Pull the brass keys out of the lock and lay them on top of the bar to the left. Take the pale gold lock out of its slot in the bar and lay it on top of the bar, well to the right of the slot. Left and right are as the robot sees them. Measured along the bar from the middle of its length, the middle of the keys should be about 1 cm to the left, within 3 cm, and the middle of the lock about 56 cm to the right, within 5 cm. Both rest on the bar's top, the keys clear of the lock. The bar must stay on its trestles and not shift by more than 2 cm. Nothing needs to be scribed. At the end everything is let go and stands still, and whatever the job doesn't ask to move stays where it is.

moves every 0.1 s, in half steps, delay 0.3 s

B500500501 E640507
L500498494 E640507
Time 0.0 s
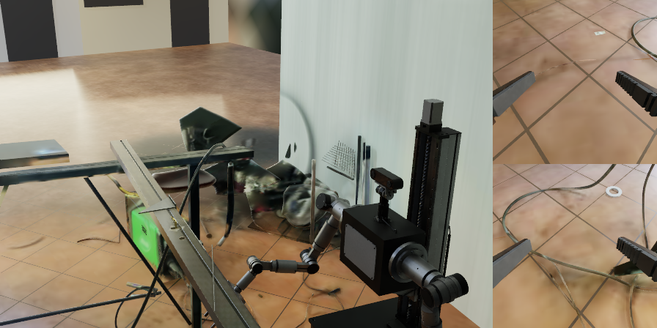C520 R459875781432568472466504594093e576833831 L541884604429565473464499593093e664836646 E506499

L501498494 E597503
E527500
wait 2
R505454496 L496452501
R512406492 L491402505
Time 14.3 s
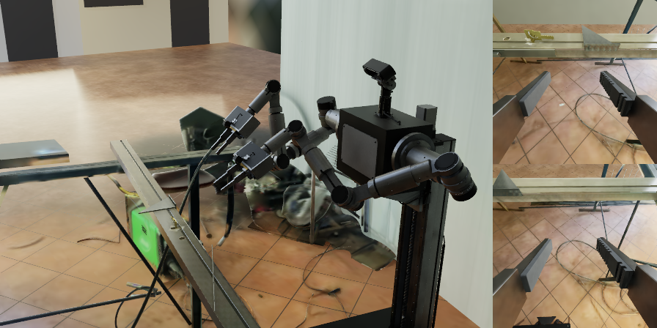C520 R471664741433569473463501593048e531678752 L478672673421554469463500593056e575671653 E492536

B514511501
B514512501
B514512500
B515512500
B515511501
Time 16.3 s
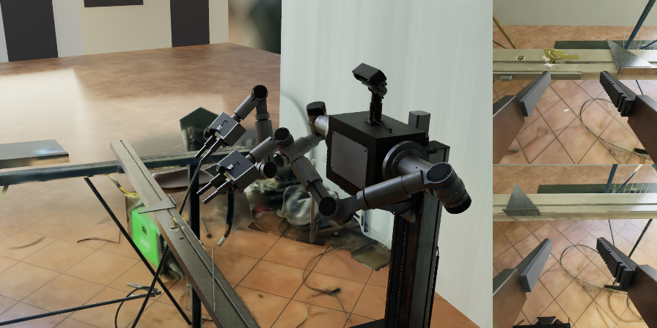C520 R459664719433569473463501593048e518678730 L466672650422554469463500593056e563671631 E492536

B514512500
B514512500
B514512501
B515511501
B515511501
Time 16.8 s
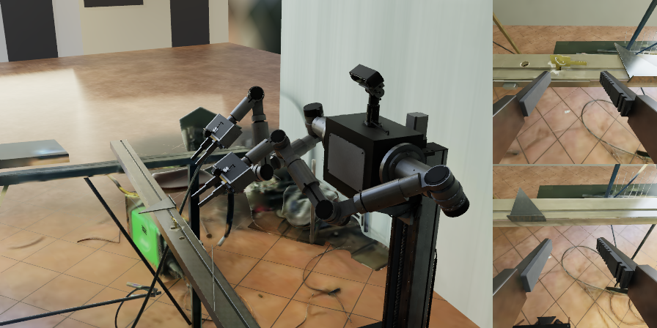C520 R456664713433569473463501593048e515678724 L462672645422554469463500593056e559671626 E492536

B515511501
B515512500
B514512500
B514512501
B514511501
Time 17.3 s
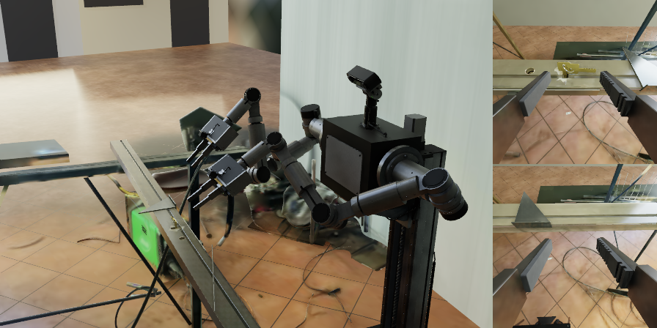C520 R452664707433569473463501593048e512678719 L459672639422554469462500593056e556671621 E492536

B511508500
B507505500
hold
hold
hold
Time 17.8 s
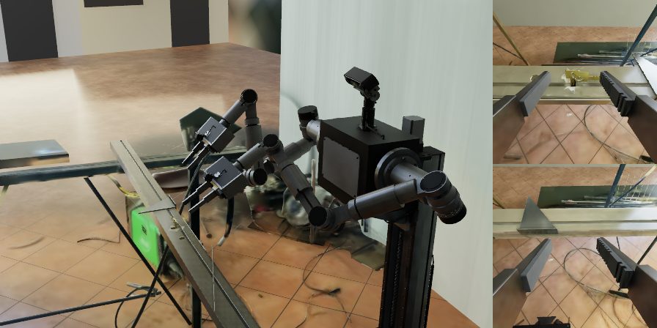C520 R450664702433569473463501593048e509678714 L457672634422554468462500593056e554671616 E492536

hold
L490508498
L483514496500500502500
L483514496
L484512496
L484512496
L488510497
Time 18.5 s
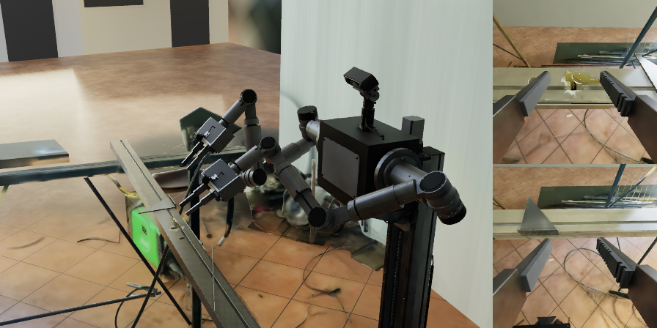C520 R450664702433569473463501593048e509678714 L454673634421553468462499593056e554671615 E492536

L490508498
L490508498498500500500
L491508496
L492508498
L492506498
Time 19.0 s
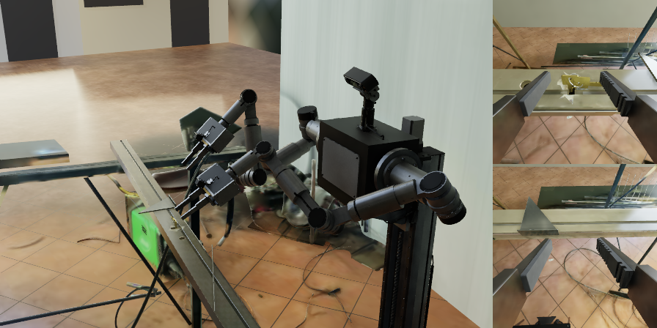C520 R450664702433569473463501593048e509678714 L451677633421553468463500593056e554671614 E492536

L492506498
L494506499
L494504499
L494504499
L494504499
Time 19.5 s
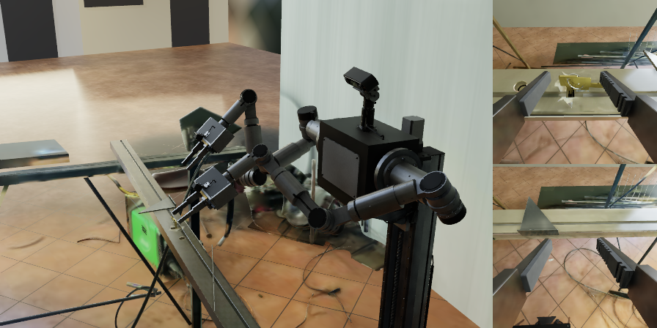C520 R450664702433569473463501593048e509678714 L449679633421553468463501593056e554671614 E492536

L496504499
L497506497
L497508497
L496508499
L496506499
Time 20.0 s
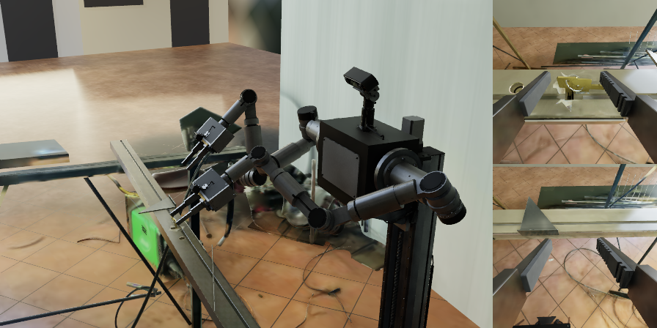C520 R450664702433569473463501593048e509678714 L447680632421553468463501593056e553671614 E492536

L497506497
L499504498
hold
hold
hold
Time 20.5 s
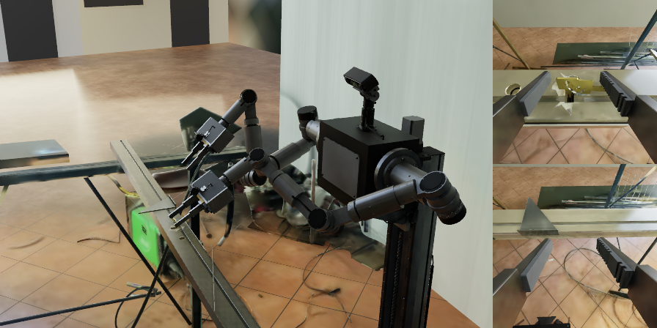C520 R450664702433569473463501593048e509678714 L447681631421553468463501593056e554671614 E492536

hold
L500500500500500500460
L500500500500500500460
L500498500500500500460
L500498500500500500461
L498500500500500500461
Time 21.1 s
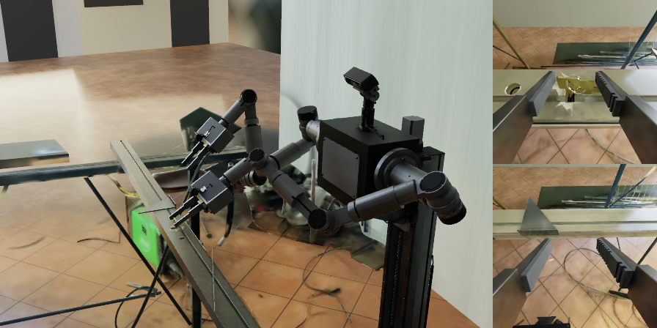C520 R450664702433569473463501593048e509678714 L447681631421553468463501593040e554671614 E492536

L500500500500500500461
L500478502
L498458500
L500450500
L500446500
L500468500
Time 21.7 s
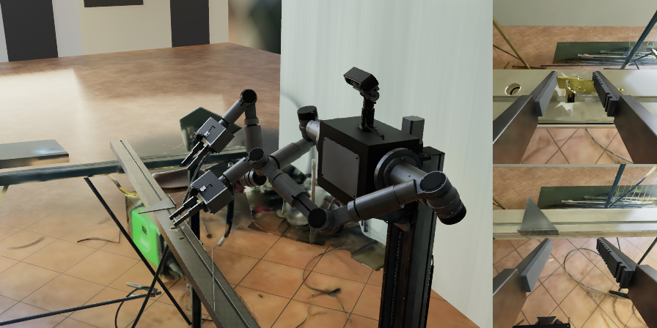C520 R450664702433569473463501593048e509678714 L446679631422553468462500593040e553670614 E492536

L500490502
hold
hold
hold
L505498489491496512490
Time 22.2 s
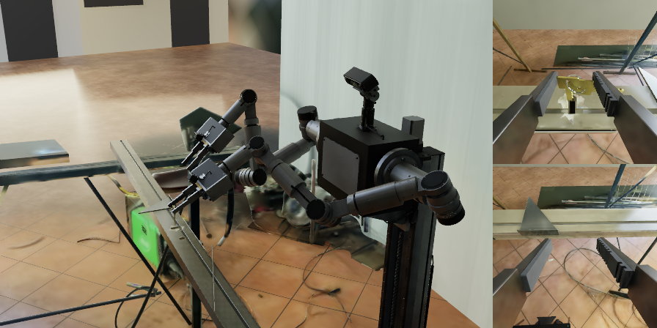C520 R450664702433569473463501593048e509678714 L446671631421552468462500593040e552666614 E492536

L512496478484492523490
L509502482489492518490
L509500482489492518490
L512496476484492523490
L509500482488494515490e518546503
L511498482489494518490e522550512
L513496481485492525490
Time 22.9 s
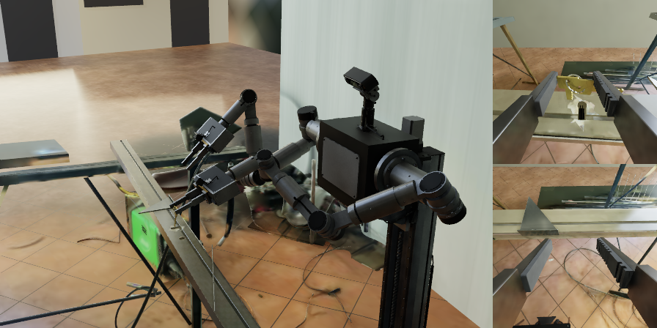C520 R450664702433569473463501593048e509678714 L449670626416531457455504589040e554675612 E492536

L510500486489494518490
L511500482487492517490
L512496476484490523490e525542506
L508496484487494517490e527542515
L510500486490494516490
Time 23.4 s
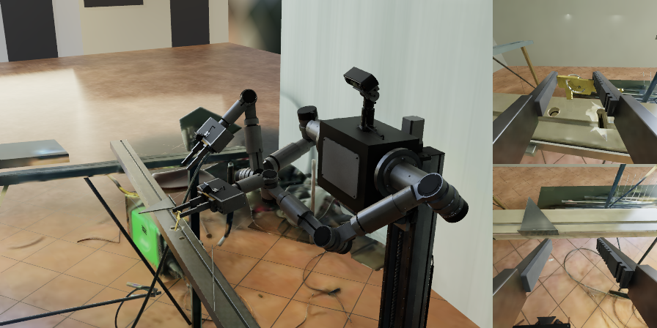C520 R450664702433569473463501593048e509678714 L452669621415511448449504586040e558685610 E492536

L514496479486492523490
L510496484489494518490e517524504
L511498482487492517490e520524511
L513496481483490525490
L510498486489494518490
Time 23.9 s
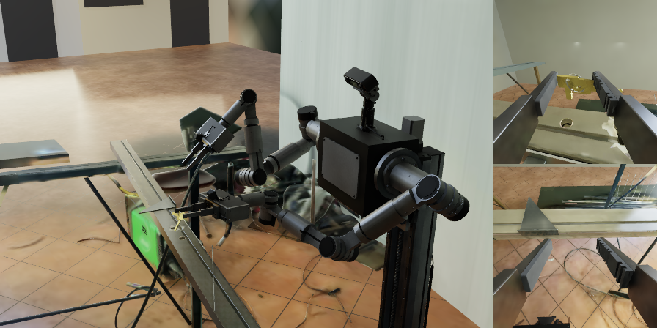C520 R450664702433569473463501593048e509678714 L454668616419491443442504582040e562691610 E492536

L510498484487494517490
L514500479483490525490e507506512
L508498485488494515490e511508521
L504506491497498505490
L507508489497498505490
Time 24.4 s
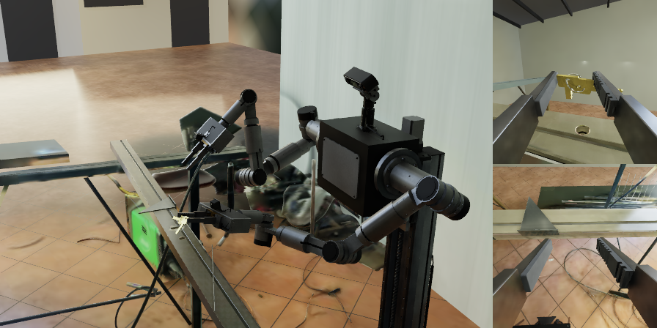C520 R450664702433569473463501593048e509678714 L457668610429465439435502576040e564695610 E492536

L508510485497498505490
L507508487497498505490e511512505
L507508489e513514507
L503508495
L501506496
